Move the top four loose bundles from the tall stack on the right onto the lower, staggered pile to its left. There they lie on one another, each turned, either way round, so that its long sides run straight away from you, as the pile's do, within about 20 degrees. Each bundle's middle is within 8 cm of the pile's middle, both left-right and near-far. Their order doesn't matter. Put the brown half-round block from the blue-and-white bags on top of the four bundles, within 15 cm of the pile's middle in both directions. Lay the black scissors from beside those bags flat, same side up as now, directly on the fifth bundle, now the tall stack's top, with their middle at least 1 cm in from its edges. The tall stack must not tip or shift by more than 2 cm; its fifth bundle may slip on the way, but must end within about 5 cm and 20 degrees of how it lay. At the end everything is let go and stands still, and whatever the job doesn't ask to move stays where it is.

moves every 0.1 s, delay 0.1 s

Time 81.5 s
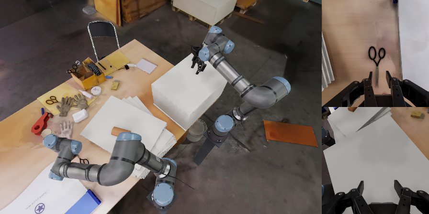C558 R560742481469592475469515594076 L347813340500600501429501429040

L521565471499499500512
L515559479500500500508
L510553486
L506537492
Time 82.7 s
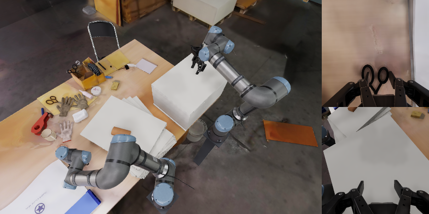C558 R560742481469592475469515594076 L352835332501600500429501429052

hold
L499499499
L498499498
L498500498
L498502499
L498504499
L499505500
L499504500
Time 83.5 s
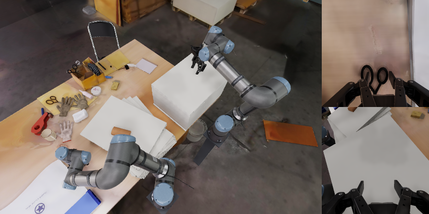C558 R560742481469592475469515594076 L352835332501600500429501429052

L499503500
L500503500
L500503500
L500503500
L500503500
L501503500
L501503500
L501498500
L501493500
L503493504499501500527
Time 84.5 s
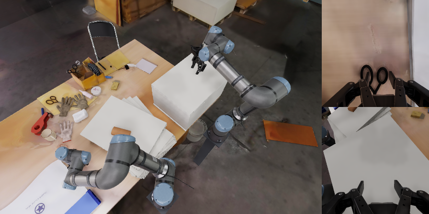C558 R560742481469592475469515594076 L351835332500600500429500429052

L506492507499503500527
L505495509499504500527
L506499509500506500527
L505504507500505500519
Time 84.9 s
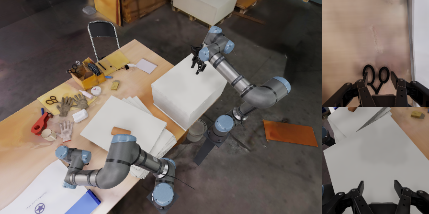C558 R560742481469592475469515594076 L353834333501600500428500431074

L503508505500503500500
L502509503
L502510502
L501509501
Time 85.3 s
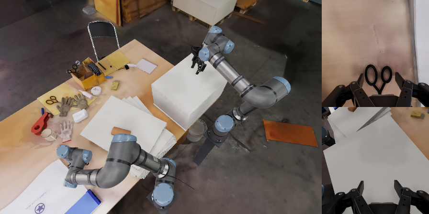C558 R560742481469592475469515594076 L353835334501600500426500433079

L501506501
L501504501
L501503501
L501502501
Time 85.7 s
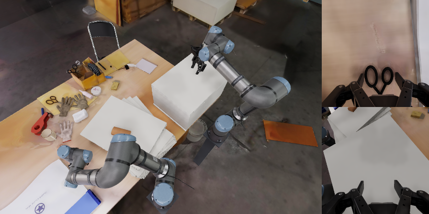C558 R560742481469592475469515594076 L353837334501600500426500433079

hold
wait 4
L500500500
L500501500
L500501500500500500460
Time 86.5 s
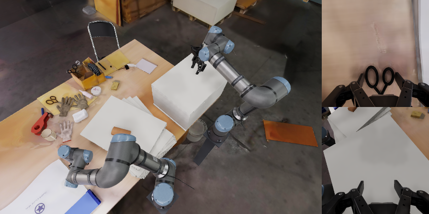C558 R560742481469592475469515594076 L353837335501600500426500433079

L499501500500500500460
L500501500500500500460
hold
L500499499500500500460
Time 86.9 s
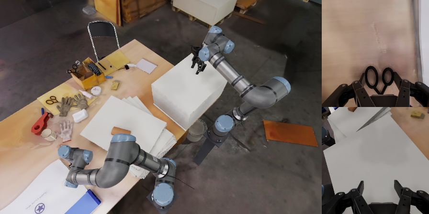C558 R560742481469592475469515594076 L353837335501600500426500433072

L500500500500500500460
L500500500500500500460
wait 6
L500498500
L500497500
L500493500
L500490500
L500485500
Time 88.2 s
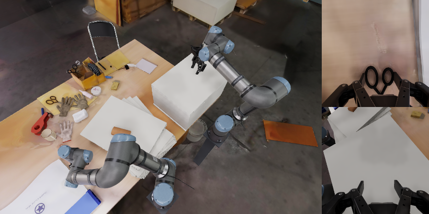C558 R560742481469592475469515594076 L354837335501600500426501433072

L498481500
L498483500
L498487500
L498491500
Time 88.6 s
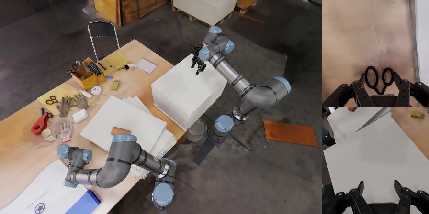C558 R560742481469592475469515594076 L354834335501600500426501433072

L498494500
L499496500
L499498500
hold
